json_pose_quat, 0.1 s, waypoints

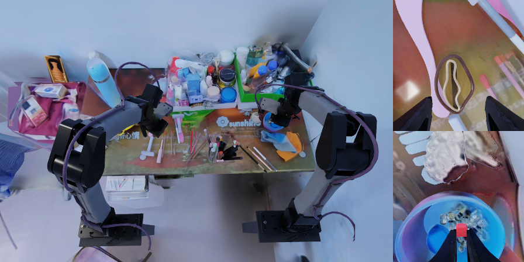R 396 -320 47, 18 6 -98, 90 -42 14, 8. L 365 165 43, 18 -9 -98, -58 -81 -3, 46. Camera -23 13 854, 42 -1 -91, -2 -100 0
{"right": {"position": [0.396, -0.320, 0.047], "rotation": [0.026, 0.837, 0.539, 0.092], "gripper": 0.008}, "left": {"position": [0.365, 0.165, 0.043], "rotation": [0.014, 0.947, -0.305, 0.099], "gripper": 0.046}}

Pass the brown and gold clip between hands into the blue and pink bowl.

{"right": {"position": [0.386, -0.321, 0.030], "rotation": [0.012, 0.841, 0.538, 0.065], "gripper": 0.000}, "left": {"position": [0.366, 0.169, 0.042], "rotation": [-0.003, 0.946, -0.305, 0.107], "gripper": 0.047}}
